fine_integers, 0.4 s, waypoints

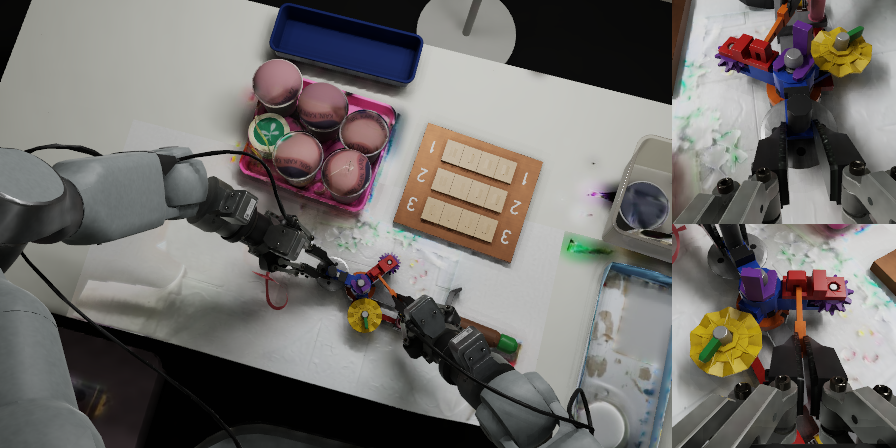R 332 -5 55, 44 55 -71, 79 -61 2, 6. L 349 111 43, -10 -74 -66, -99 13 0, 17. Camera 142 42 1317, 22 6 -97, 26 -97 0
33195,-495,5490,-23665,-11755,-9812,608,34859,11137,4325,15828,-18125,7193,1699

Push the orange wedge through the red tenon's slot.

33559,-121,5393,-23621,-11755,-9849,0,34897,11156,4298,15818,-18119,7196,0
